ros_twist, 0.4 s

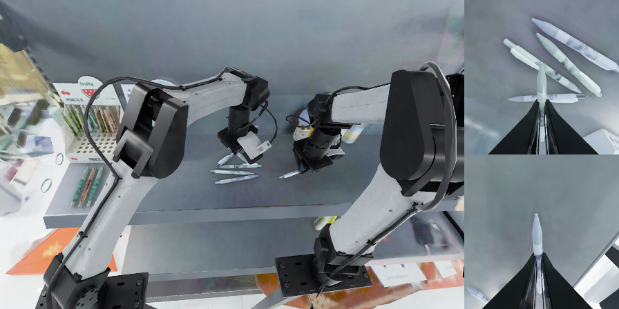R 278 -289 27, 7 1 -100, -96 -27 -7, 9. L 356 -92 41, 5 -2 -100, -56 83 -5, 9. Camera -84 -1 565, 62 -11 -77, -11 -99 5

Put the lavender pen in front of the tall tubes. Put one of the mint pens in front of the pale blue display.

right_twist: {linear: {x: 0.010, y: -0.195, z: 0.045}, angular: {x: -0.23, y: 0.05, z: 1.14}}
right_gripper: {position: 0.000}
left_twist: {linear: {x: -0.065, y: 0.162, z: 0.052}, angular: {x: -0.14, y: 0.00, z: 1.26}}
left_gripper: {position: 0.000}
